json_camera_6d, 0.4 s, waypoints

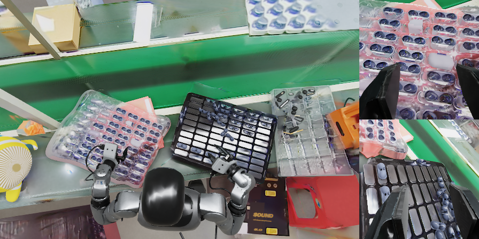R 136 126 920, -58 -57 58, 52 -81 -27, 40. L -263 121 992, 17 -55 81, 97 23 -5, 59. Camera 1139, 0 -30 -95
{"right": {"position": [0.136, 0.126, 0.920], "rotation": [-0.624, -0.141, -0.769, 0.521, -0.808, -0.275], "gripper": 0.040}, "left": {"position": [-0.263, 0.121, 0.992], "rotation": [0.159, -0.800, -0.578, 0.972, 0.229, -0.049], "gripper": 0.059}}

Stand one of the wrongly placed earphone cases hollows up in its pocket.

{"right": {"position": [0.017, 0.091, 0.931], "rotation": [-0.673, 0.560, -0.483, -0.194, -0.764, -0.616], "gripper": 0.040}, "left": {"position": [-0.221, 0.109, 1.057], "rotation": [0.341, -0.912, -0.228, 0.926, 0.368, -0.087], "gripper": 0.058}}
